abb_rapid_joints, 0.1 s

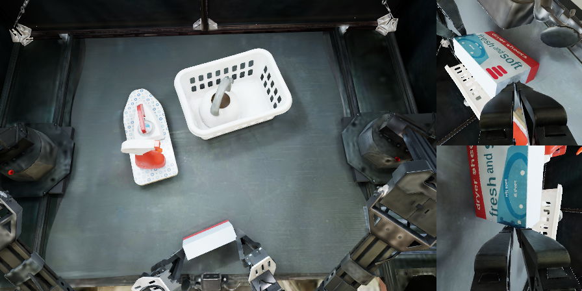R joints 51 45 -9 -59 92 46, -214 -66 59, 79 48 -38, 36 14 92, 0. L joints -54 38 -3 56 78 -20, -253 68 57, 59 -59 -56, -20 56 -80, 0. Camera -250 -13 773, 34 -2 -94, -4 -100 1
T_ROB_R: MoveAbsJ [51.3,44.7,-8.6,-59.3,92.2,45.6], vmax, fine, tool0;
T_ROB_R: g_MoveTo 0.0;
T_ROB_L: MoveAbsJ [-54.3,38.5,-3.5,56.2,77.8,-20.0], vmax, fine, tool0;
T_ROB_L: g_MoveTo 0.0;

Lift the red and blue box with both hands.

T_ROB_R: MoveAbsJ [52.3,43.5,-6.1,-60.5,91.2,48.4], vmax, fine, tool0;
T_ROB_L: MoveAbsJ [-54.5,38.2,-3.7,56.0,78.3,-21.4], vmax, fine, tool0;
